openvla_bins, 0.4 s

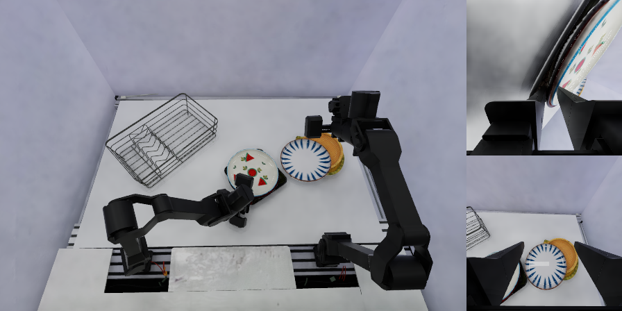R 295 -106 715, -4 -34 94, 100 -5 2, 85. L 63 149 859, 50 -12 86, 14 -96 -22, 15. Camera 852, 0 -52 -85

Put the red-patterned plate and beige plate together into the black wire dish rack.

128 128 128 128 128 128 251 104 99 97 127 123 128 0
